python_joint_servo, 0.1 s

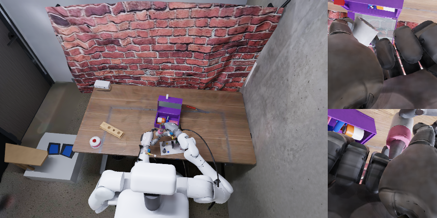R joints -54 -41 -30 -136 -32 -30 33, 458 9 165, -1 47 -88, -100 -1 0, 53, tips -66 -133 235, -62 -196 236, -28 -144 134, -8 -148 132, 10 -153 129. L joints 75 28 39 -127 43 35 29, 456 31 133, 56 -48 -68, 79 56 26, 34, tips -68 144 219, -69 189 220, -32 146 135, -10 144 129, 6 152 117. Camera -191 -40 1440, 56 3 -83, 8 -100 2
right.servo_j([-0.940, -0.718, -0.526, -2.369, -0.559, -0.519, 0.572])
right.gripper.move(0.053)
right.move_thumb(-0.066, -0.133, 0.235)
right.move_index(-0.062, -0.196, 0.236)
right.move_middle(-0.028, -0.144, 0.134)
right.move_ring(-0.008, -0.148, 0.132)
right.move_little(0.010, -0.153, 0.129)
left.servo_j([1.310, 0.494, 0.682, -2.214, 0.758, 0.608, 0.515])
left.gripper.move(0.034)
left.move_thumb(-0.068, 0.144, 0.219)
left.move_index(-0.069, 0.189, 0.220)
left.move_middle(-0.032, 0.146, 0.135)
left.move_ring(-0.010, 0.144, 0.129)
left.move_little(0.006, 0.152, 0.117)

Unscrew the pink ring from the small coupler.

right.servo_j([-0.940, -0.718, -0.526, -2.369, -0.559, -0.518, 0.571])
right.move_thumb(-0.066, -0.134, 0.235)
left.gripper.move(0.000)
left.move_middle(-0.032, 0.146, 0.134)
